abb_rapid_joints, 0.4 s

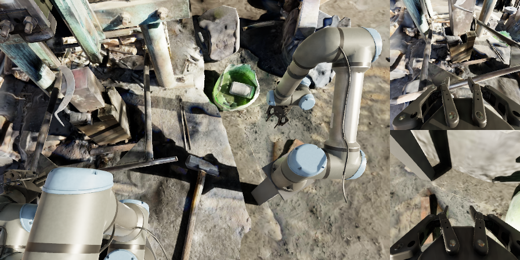R joints -120 -145 -120 -28 110 -137, 304 -584 210, -16 48 -86, 97 22 -5, 57. L joints -32 -90 -135 -50 49 92, 449 506 563, 53 -40 -75, -55 -84 6, 50. Camera -48 129 1520, 37 -21 -91, -49 -87 0
T_ROB_R: MoveAbsJ [-119.7,-144.6,-120.4,-28.3,109.8,-136.9], vmax, fine, tool0;
T_ROB_R: g_MoveTo 56.7;
T_ROB_L: MoveAbsJ [-31.5,-90.1,-135.3,-49.6,48.5,91.6], vmax, fine, tool0;
T_ROB_L: g_MoveTo 50.3;

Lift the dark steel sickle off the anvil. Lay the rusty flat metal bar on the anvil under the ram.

T_ROB_R: MoveAbsJ [-134.2,-158.4,-106.2,-47.8,107.6,-160.0], vmax, fine, tool0;
T_ROB_R: g_MoveTo 72.1;
T_ROB_L: MoveAbsJ [-44.8,-95.3,-120.1,-58.4,44.0,87.6], vmax, fine, tool0;
T_ROB_L: g_MoveTo 55.2;
